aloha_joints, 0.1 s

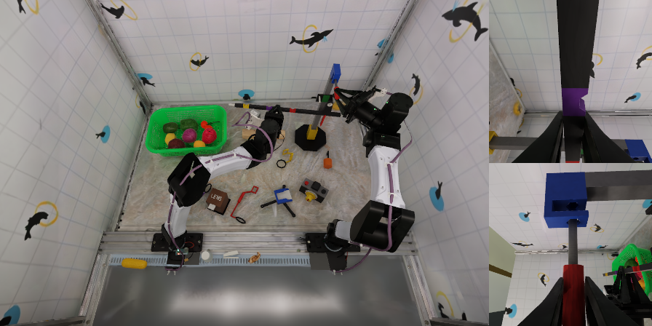R joints -17 75 67 9 -57 92, 392 -278 401, 77 64 0, -1 1 -100, 16. L joints -52 117 87 29 -35 -90, 446 -97 276, 96 -27 -2, 1 -3 100, 14. Camera -177 1 945, 50 4 -87, 1 -100 -4
[-0.913, 2.046, 1.511, 0.504, -0.618, -1.564, 0.14, -0.299, 1.305, 1.167, 0.150, -0.998, 1.605, 0.17]

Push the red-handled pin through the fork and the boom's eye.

[-0.921, 2.038, 1.546, 0.495, -0.628, -1.552, 0.00, -0.309, 1.272, 1.140, 0.149, -1.018, 1.604, 0.00]
